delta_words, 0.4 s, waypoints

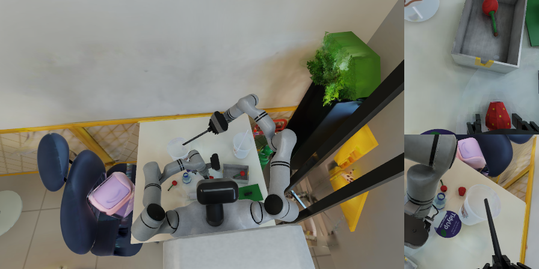R 21 977 627, -50 86 13, -46 -39 80, 10. L 8 1255 446, 20 98 3, 13 0 -99, 57. Camera 1277, -2 85 52, 100 2 0

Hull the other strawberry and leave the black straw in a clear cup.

R right 0 tipaway 0 close 10 L left 1 down 1 near 1 tipaway 0 close 57
